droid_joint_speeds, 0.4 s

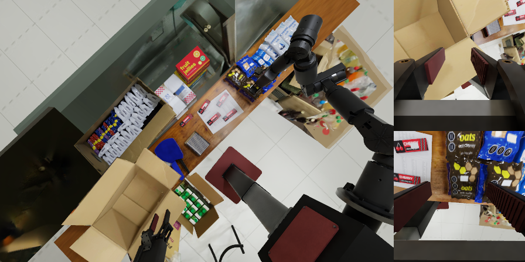R joints -70 60 127 -112 44 143 16, 446 -443 129, 2 -1 -100, -3 -100 1, 86. L joints 25 62 -82 -114 -75 125 -57, 418 272 279, 21 -33 -92, -44 -87 21, 45. Camera 502 -50 980, 3 -4 -100, -77 -63 0

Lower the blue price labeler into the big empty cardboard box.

[0.00, 0.00, 0.00, 0.00, 0.00, 0.00, 0.00, 0.00, -1.01, 0.91, 1.53, 0.49, 0.29, 0.37, -1.05, 0.47]
